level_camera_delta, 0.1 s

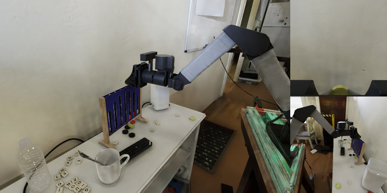R -76 234 691, -84 0 54, 54 0 84, 29. Camera 504, 0 41 91, 100 0 0

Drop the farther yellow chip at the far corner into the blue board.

R500509500499500499493
